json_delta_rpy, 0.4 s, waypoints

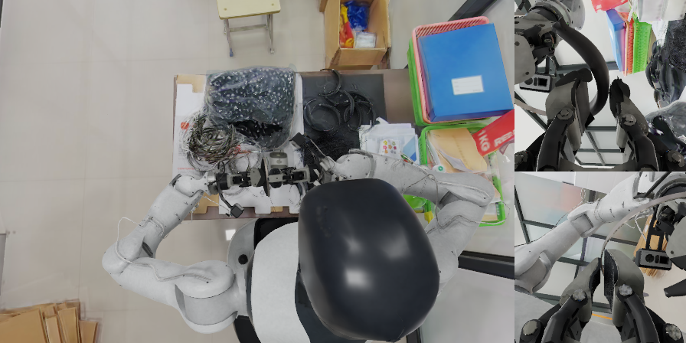R 268 69 306, -2 100 1, 23 2 -97, 2. L 292 89 190, -1 -100 8, 13 -8 -99, 17. Camera 141 121 1227, 16 -2 -99, -11 -99 0

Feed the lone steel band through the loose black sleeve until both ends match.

{"right": {"position": {"x": 19.9, "y": 0.5, "z": 3.6}, "rotation": {"roll": 0.1, "pitch": 17.6, "yaw": 0.1}, "grip": 0.00}, "left": {"position": {"x": 0.1, "y": 0.1, "z": -0.2}, "grip": 0.00}}
